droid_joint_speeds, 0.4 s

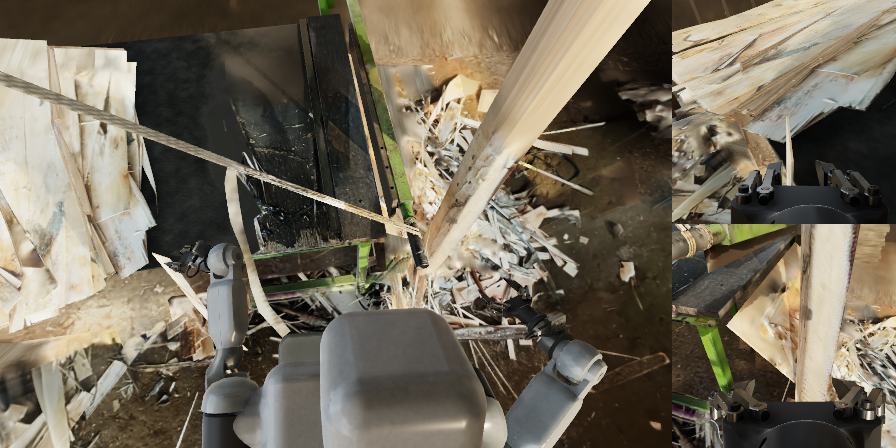R joints 84 -75 -85 116 4 -30 -79, 293 -460 969, 76 28 -58, 35 -94 1, 89. L joints 51 -73 -33 -88 -41 30 -77, 471 559 881, 23 84 -50, 91 -36 -19, 39. Camera 40 20 2064, 40 -2 -91, -6 -100 -1

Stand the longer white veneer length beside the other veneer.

[0.00, 0.00, 0.00, 0.00, 0.00, 0.00, 0.00, 0.00, 0.39, 0.01, 0.03, -0.64, -0.07, 0.25, 0.00, 0.11]
